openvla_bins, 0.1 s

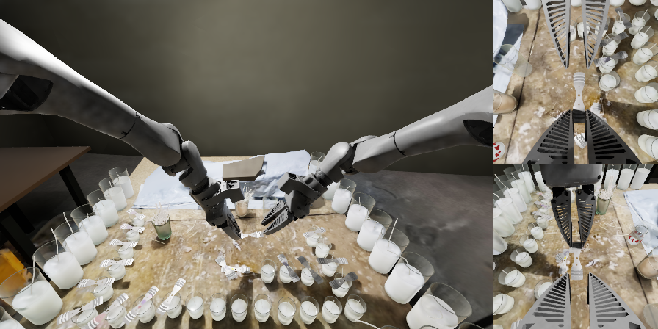R 68 214 683, -64 69 34, -9 -50 86, 31. L -34 236 681, 39 75 53, 11 54 -84, 21. Base. Camera 678, 1 -87 -50

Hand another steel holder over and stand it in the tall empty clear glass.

127 129 128 128 128 127 70 128 128 128 128 128 128 41 128 128 128
